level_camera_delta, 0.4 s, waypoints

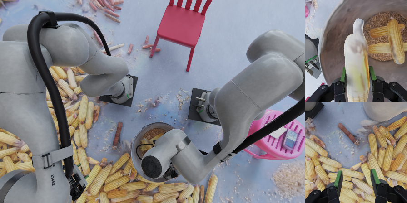R -317 685 -179, 14 97 22, 60 9 -79, 58. L 88 787 -77, 27 96 9, -86 28 -42, 44. Camera 1145, 0 98 20, 100 0 0

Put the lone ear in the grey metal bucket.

R500500500500500500501 L477668499501499503460
